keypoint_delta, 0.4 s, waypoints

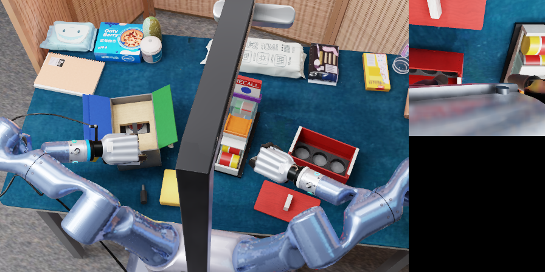R 195 1308 635, 12 91 40, -96 0 29, 76, tips -23 59 137, -29 153 136, -29 83 76, -47 87 73, -63 88 64. L -221 1316 661, 2 99 12, 100 -2 0, 56, tips 33 71 137, 38 146 134, 36 85 76, 53 87 71, 71 91 66. Camera 1463, 0 87 48, 100 0 0

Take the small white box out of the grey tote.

R500500500506501498495500501t500501500i500499500m500500500r500500500 L475549451484500494519499503t500499500i500500500
